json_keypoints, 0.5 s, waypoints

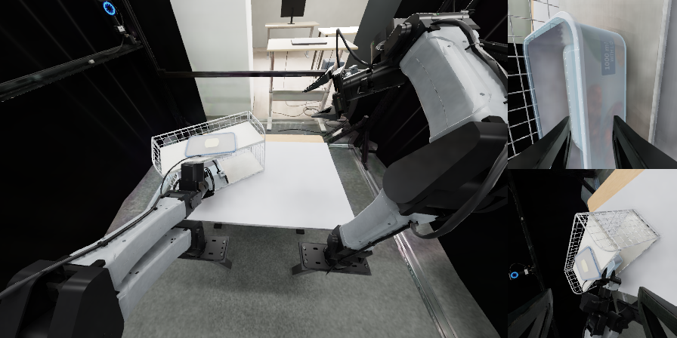R 351 -129 361, 35 77 -54, -23 -48 -84, 78. L 247 260 64, 73 20 -66, -58 -34 -74, 39. Camera -90 7 570, 63 7 -77, 8 -100 -3
{"right": {"points": [308.8, -220.7, 424.8, 362.7, -105.2, 401.9, 339.9, -152.2, 319.4]}, "left": {"points": [159.5, 236.5, 143.0, 229.6, 250.1, 42.2, 263.7, 270.0, 85.8]}}

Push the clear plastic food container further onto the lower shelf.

{"right": {"points": [308.8, -220.6, 424.9, 362.7, -104.7, 402.5, 339.6, -152.3, 318.9]}, "left": {"points": [159.4, 237.1, 142.6, 229.2, 252.7, 41.7, 263.5, 272.8, 86.3]}}
